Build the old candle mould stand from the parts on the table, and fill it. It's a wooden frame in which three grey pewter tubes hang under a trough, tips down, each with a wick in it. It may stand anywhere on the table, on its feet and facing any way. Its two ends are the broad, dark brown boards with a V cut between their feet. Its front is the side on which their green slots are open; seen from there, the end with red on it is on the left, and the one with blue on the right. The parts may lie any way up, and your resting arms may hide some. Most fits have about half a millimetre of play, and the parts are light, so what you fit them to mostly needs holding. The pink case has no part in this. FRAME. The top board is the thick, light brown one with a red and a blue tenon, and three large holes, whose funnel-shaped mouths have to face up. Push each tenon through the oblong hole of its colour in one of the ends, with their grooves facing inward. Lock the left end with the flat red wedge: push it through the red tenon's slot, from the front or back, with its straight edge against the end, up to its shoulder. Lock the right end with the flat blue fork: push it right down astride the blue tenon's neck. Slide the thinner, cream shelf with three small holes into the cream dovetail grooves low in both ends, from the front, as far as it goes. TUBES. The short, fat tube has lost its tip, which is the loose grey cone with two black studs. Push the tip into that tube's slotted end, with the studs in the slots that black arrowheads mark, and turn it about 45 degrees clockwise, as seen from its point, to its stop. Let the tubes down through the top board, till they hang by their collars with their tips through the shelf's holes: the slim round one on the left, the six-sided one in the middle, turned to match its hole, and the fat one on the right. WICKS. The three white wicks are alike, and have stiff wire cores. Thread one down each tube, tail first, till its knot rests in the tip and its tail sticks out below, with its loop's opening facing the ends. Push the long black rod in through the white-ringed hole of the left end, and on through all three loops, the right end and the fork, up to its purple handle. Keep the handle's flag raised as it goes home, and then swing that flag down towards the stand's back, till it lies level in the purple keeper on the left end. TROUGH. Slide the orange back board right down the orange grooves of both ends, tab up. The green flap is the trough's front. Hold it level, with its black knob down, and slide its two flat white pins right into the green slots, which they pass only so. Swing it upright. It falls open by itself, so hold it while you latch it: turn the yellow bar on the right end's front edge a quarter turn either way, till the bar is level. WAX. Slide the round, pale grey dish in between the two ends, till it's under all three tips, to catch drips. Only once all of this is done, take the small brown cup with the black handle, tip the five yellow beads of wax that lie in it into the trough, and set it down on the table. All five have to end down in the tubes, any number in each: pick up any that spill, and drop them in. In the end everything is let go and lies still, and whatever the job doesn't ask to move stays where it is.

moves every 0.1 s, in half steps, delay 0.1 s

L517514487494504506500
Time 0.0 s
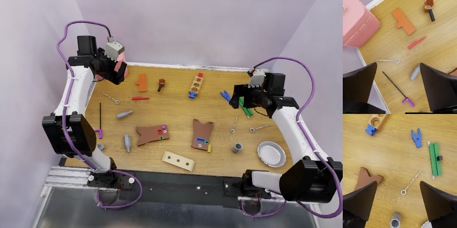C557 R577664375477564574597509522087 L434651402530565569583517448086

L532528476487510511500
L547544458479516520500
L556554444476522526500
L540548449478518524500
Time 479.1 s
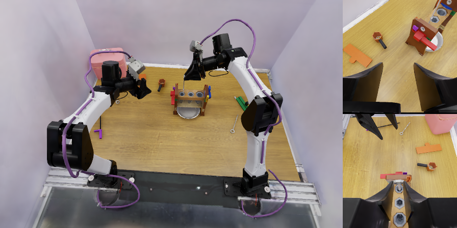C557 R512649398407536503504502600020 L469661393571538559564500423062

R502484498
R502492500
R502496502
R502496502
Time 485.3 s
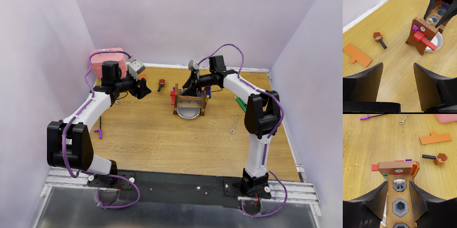C557 R512673397406533504505503600044 L469661393571538559564500423062

hold
hold
R504488502 L494506504499502510480
R510476501 L488512507499504518480
R516464501 L477522512498510530485
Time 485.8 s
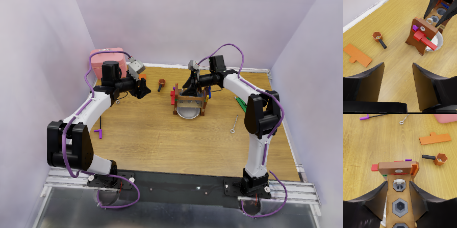C557 R512672397406533504505502600044 L469662393571539559564500423050

R520460499 L467532516497514540500
R538450495498506500500 L461538513495518544500
R554442494498510500500 L456544507494520549500
R552448492498510500500 L464540497495518538500
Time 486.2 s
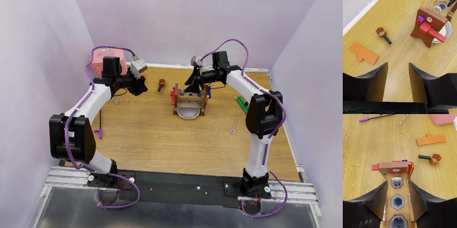C557 R516667399406534507507502600044 L466664396568549554558510419042

R562450495498516498500 L467536492495518536500
R568460495498520498500 L467534490495518534500
R576468494496526496500 L466530497495518536500
R588478492494530496500 L464532499495518536500
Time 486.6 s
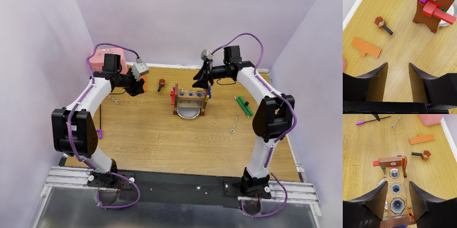C557 R526657399407533515516498599044 L462668396564561548548517414042

R591492487490534497500 L464534497493518537500
R589504487488534497500 L464534495493518537500
R589514487488536497500 L465532493493520539500
R589518489492538497500 L465532493493520539500
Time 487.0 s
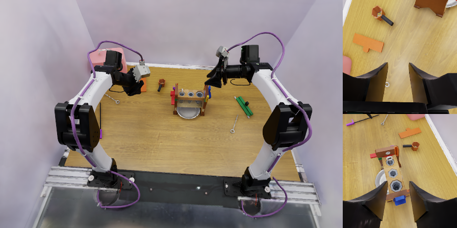C557 R540652397411535530531498595044 L458671397557570542538523410042

R585520490492538497500 L467530492493520537500
R585526486494538498500 L467532492493520537500
R585532486496538498500 L467532492491522539500
R581540484496538500500 L469530492493522537500
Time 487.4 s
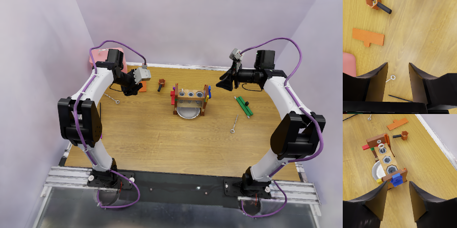C557 R554653394418537544547499588044 L454674398549579537526527407042

R581544482496538500500 L469528492493522537500
R579544482498538500500 L467530488491522539500
R575544480498538500500 L469526490491522537500
R551534490498528500500 L467530492491524541500
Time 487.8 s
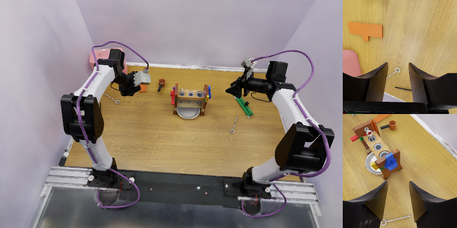C557 R567657389428538558562500578044 L449678398539587532514529405042

R528524502500516500500 L465534493489528545500
R509518509498508500500 L461536493490530551500
R505522508496506502500 L458536495490532553500
R504522506496506502500 L455534493490532555500
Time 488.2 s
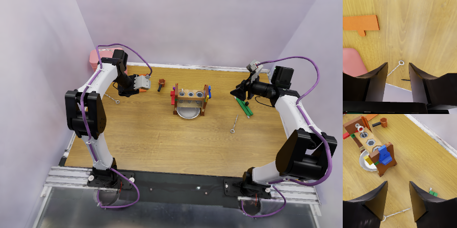C557 R571658388432537564568498573044 L445681399527592527501528404042

R502524506494504502500 L454532495490532555500
R502522504494504502500 L454530497490532555500
R502514504 L454530499490532555500
R500514502 L452530500490532555500
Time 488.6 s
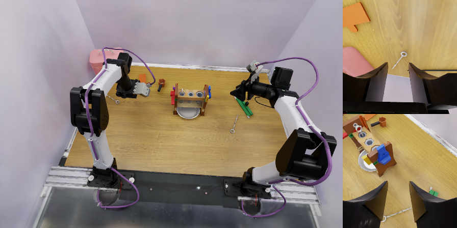C557 R572659388434537565569499572044 L438687400506597523480524405042

R500512502 L452532498488532557500
R500510502 L452536496488532557500
R500506500 L452542496486532557500
L456546497487526547500
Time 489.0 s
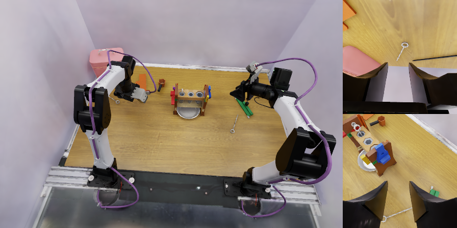C557 R572661389434538565570500571044 L433690401488597521464515408042

L464542501491518537500
L472538500492512527500
L478532500493510521500
L480530497493508517500
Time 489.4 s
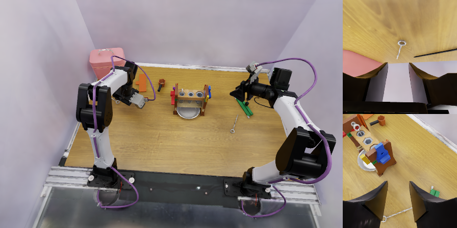C557 R572661389434538565570500571044 L428695402476595520455508411042

L481530493493508515500
L483530493491506515500
L483530491491506515500
L481528491491504513500
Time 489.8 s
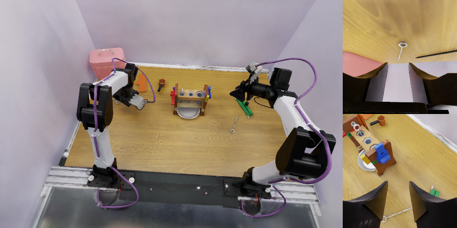C557 R572661389434538565570500571044 L428698403474594522453507412042

L483524489491504513500
L485518487491504511500
L485516487491502511500
L485516485491502511500
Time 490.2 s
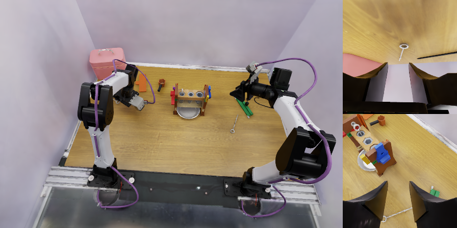C557 R572661389434538565570500571044 L427699404473594522451507413042

L485516483491502509500
L485516483491502509500
L487514485491502509500
L489508489492500507500
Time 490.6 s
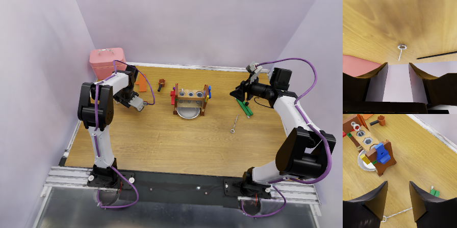C557 R572661389434538565570500571044 L427700403471593521451504413042

L493504492
L497500492
L500498494
L500498496
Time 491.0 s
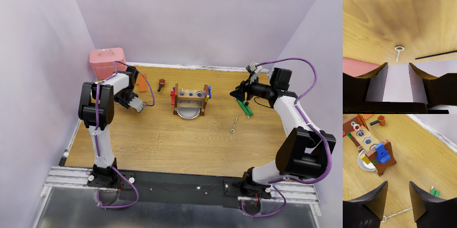C557 R572661389434538565570500571044 L426701403469593519450501413042

hold
hold
hold
L502496504
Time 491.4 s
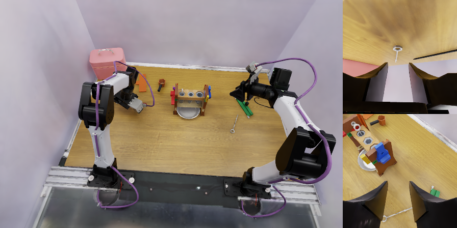C557 R572661389434538564570501571044 L425701402469593518450500413042

L502496504
L502496504
L502496504
L502496504
L502498504
L502498504
L502498504
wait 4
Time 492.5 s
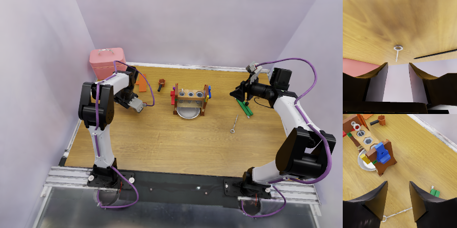C557 R572661389434538564570501572044 L426701402469593518450500413042

L498508502
L494516504
L492524507
L491530509
L489534509
L491536509
L492534505
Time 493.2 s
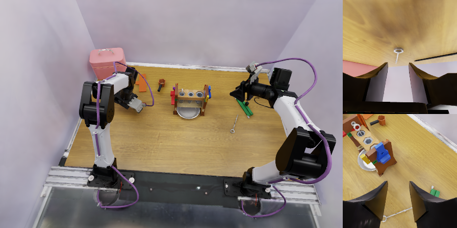C557 R572661388434538564570501572044 L424703404468593518452501412042

L494536500
L494534498
L494534498
L494534498
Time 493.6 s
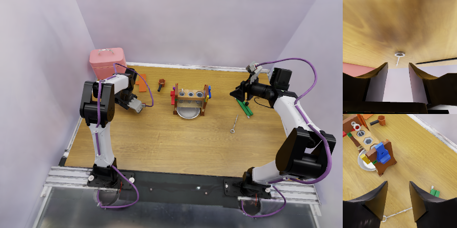C557 R572661388434538564570500572044 L423706405468593519452501412042

L494534496
L496530496
L496526496
L498522496
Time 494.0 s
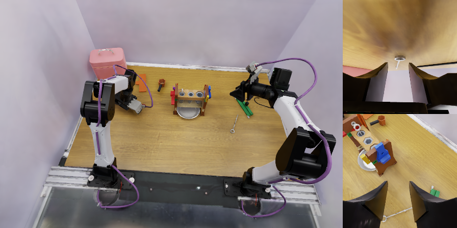C557 R572661388434538564570500572044 L422709405468593519452501412042

L498520494
L499518492
L499518492
L499518492
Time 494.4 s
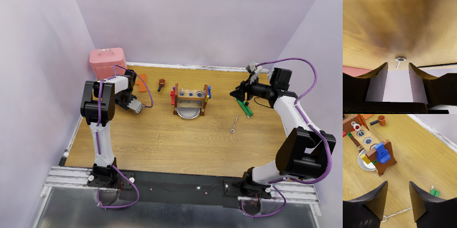C557 R572661388434538564570500572044 L422709406468593519452502412042

L499518490
L499516492498504500460
L500510496500502500460
L500504502502502500473
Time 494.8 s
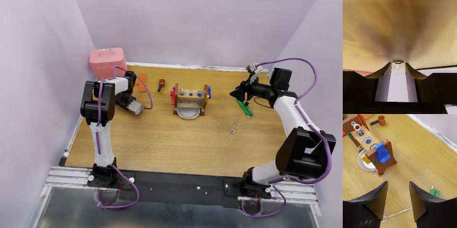C557 R572661388434538564570500572044 L422711404468593518451500413028

L500502500502500498481
L502502500500500498481
L502500498500500498481
hold
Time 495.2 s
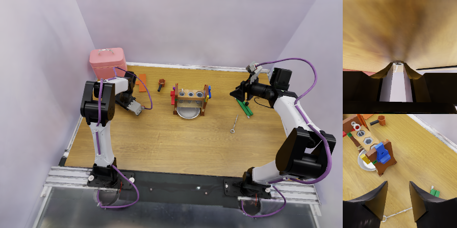C557 R572661388434538564570500572044 L422711405468593519451501413021

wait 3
L500476498
L502450498
L525434512505496488490
L550418528514492477490
L571412543522486468490
L588416548527480462490
L575430535522482466490
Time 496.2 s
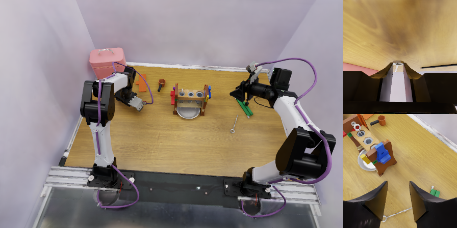C557 R572661388434538564570500572044 L426706408476595521453508412021

L582436530519482464490
L586438530519482460490
L576440526517482465490
L586438530517482461490
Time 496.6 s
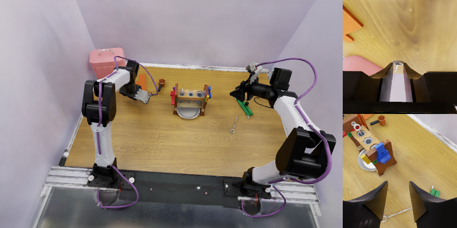C557 R572661388434538564570500572044 L434702413488596527461520410021

L592438529515482459490
L584440528513484463490
L592440525511484459490
L596446519509486457490
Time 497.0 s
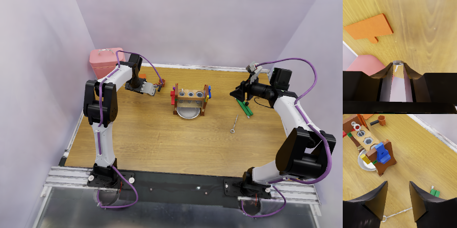C557 R572661388434538564570500572044 L446695418503594534472534410021

L588452518505486460490
L596450517505488458490
L601448517503488456490
L597450511501488458490
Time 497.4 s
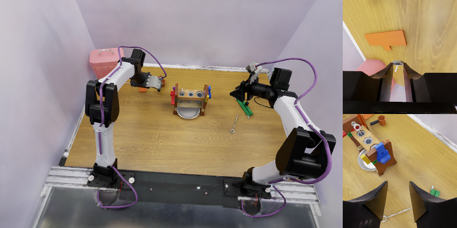C557 R572661388434538564570500572044 L456690421517591538483541410021

L603444508501490456490
L605442506499490454490
L599442505499492456490
L612430502496494450490
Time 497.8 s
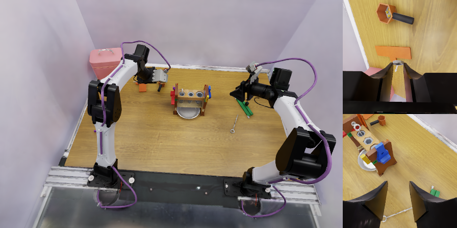C557 R572661388434538564570500572044 L467684423532586540493544410021

L624422497494494444490
L638408492491496438490
L645402483487500437490
L647396475483502435490
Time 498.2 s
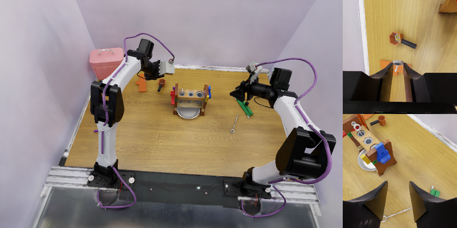C557 R572661388434538564570500572044 L481676423549578539505542409021

L644392467481506435490
L637392454477508437490
L634388444473512438490
L630384436472516440490
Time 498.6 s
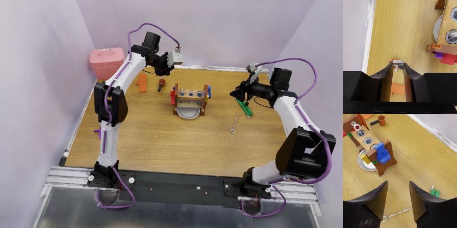C557 R572661388434538564570500572044 L498664420568565533513533407021

L599406451479512453490
L594406445477514456490
L593404435475518458490
L603384422473524454490
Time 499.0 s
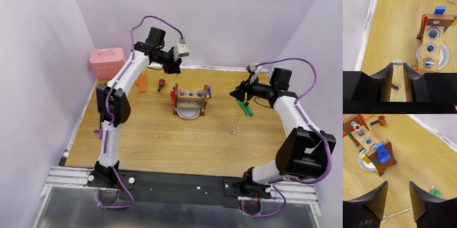C557 R572661388434538564570500572044 L511654414582553523514519403021

L583402434479520461490
L578406422473524464490
L572414414468526468490
L575438426470522476490
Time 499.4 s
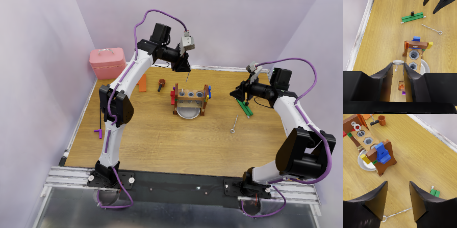C557 R572661388434538564570500572044 L521644406591541510508506401021

L574468436473518486490
L564502447476514496490
L551516462478508500490
L532506472484504499490
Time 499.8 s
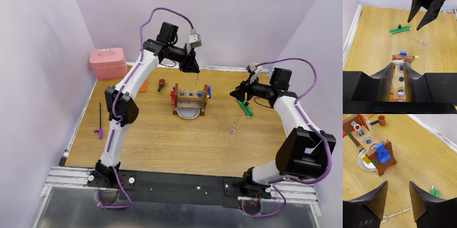C557 R572661388434538564570500572044 L530642400593536500501496400021

L524494476490502497490
L522494478494502496490
L525494480496504496490
L527484480500504494490
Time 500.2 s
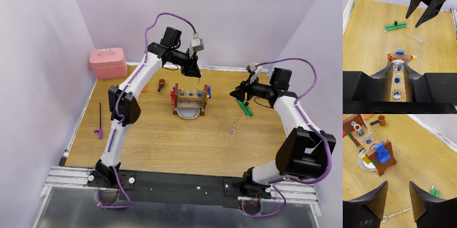C557 R572661388434538564570500572044 L532647399592538497501489401021

L525476482503504492490
L523484484504502494490
L519484483504502494490
L517468483505502492490
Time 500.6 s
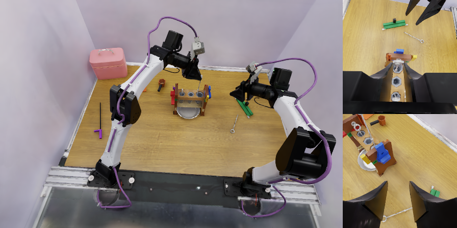C557 R572661388434538564570500572044 L533652399592539496501487401021

L515456483507502491490
L513440483509502489490
L513436481509502489490
L513436481509502491490
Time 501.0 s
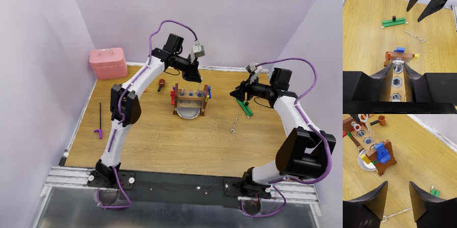C557 R572661388434538564570500572044 L534655399592539495500486401021

L510438479507502491490
L511440481507502491490
L509448485507500491490
L506462494508500493490
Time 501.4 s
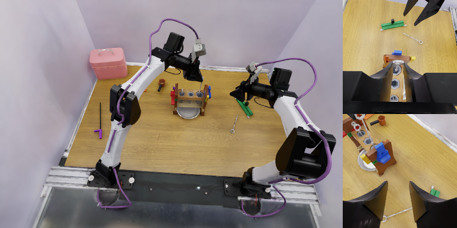C557 R572661388434538564570500572044 L535651397593537495500487401021

L502482502
L500506504
L500520506
L500520506
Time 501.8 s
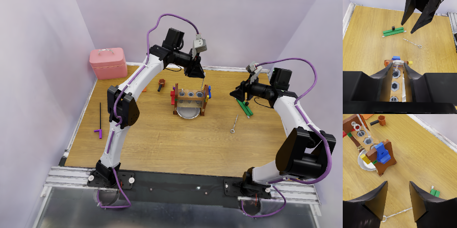C557 R572661388434538564570500572044 L536644396594534496499492400021

L500520506
L500520506
L500520506
L500520504
L500518504
L500516504
L500512502
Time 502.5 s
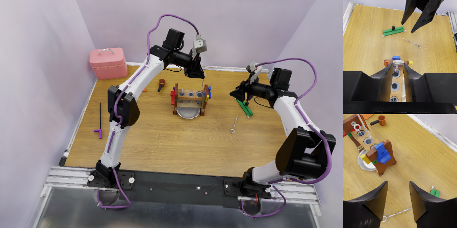C557 R572661388434538564570500572044 L536645396594535496499491400021

L500506500
hold
hold
hold
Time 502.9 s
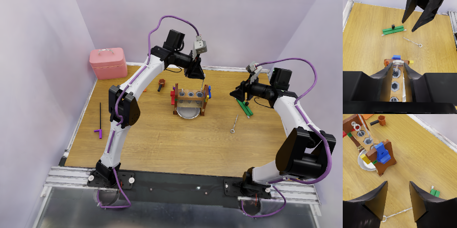C557 R572661388434538564570500572044 L536647397594535496499490400021

L498512498
L498526498502502502490
L498536498
L500528500
L500514502510502497490
L500500502512502495490
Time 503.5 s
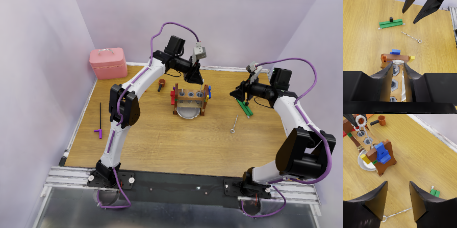C557 R572661388434538564570500572044 L536656396592538494500485401021

L500490502514500493490
L500482502514500493490
L498480500514500493490
L498470500516500493490
